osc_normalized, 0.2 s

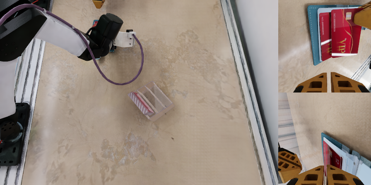R 297 85 41, 10 85 -52, -9 -51 -85, 0. L 249 184 62, -10 -66 -75, -10 -74 67, 0. Camera 382 -537 753, 2 44 -90, 100 -3 1

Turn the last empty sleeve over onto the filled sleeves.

[-0.001, 0.018, -0.012, -0.006, 0.019, 0.003, 1.00, 0.000, 0.000, 0.000, 0.000, 0.000, 0.000, 1.00]
